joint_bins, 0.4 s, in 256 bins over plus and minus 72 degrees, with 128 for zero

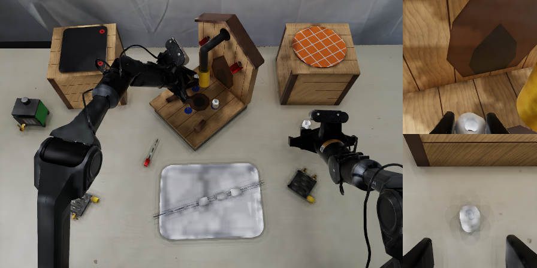R joints 2 107 -39 -3 -18 5, 408 -287 56, 73 1 -68, 1 -100 0, 49. L joints -13 138 -111 -60 45 86, 548 30 103, 36 -71 -61, -89 -45 0, 18. Camera 4 6 852, 45 0 -89, 0 -100 -1

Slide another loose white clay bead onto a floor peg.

128 128 128 128 128 128 130 128 129 129 127 127 130 37
